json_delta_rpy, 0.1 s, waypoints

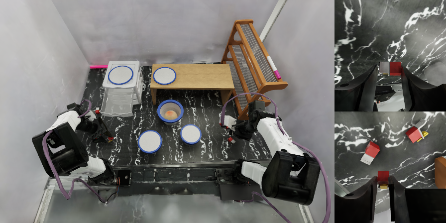R 192 -340 64, 19 20 -96, 95 -28 13, 17. L 196 341 50, 17 -29 -94, 52 -79 33, 34. Camera -122 11 846, 51 2 -86, 0 -100 -2

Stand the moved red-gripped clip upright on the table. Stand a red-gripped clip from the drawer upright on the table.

{"right": {"position": {"x": 36.5, "y": 57.7, "z": 30.2}, "rotation": {"roll": 28.6, "pitch": -10.9, "yaw": -10.1}, "grip": 0.01}, "left": {"position": {"x": 29.1, "y": 15.6, "z": 11.7}, "rotation": {"roll": 7.8, "pitch": -24.8, "yaw": -19.5}, "grip": 0.00}}
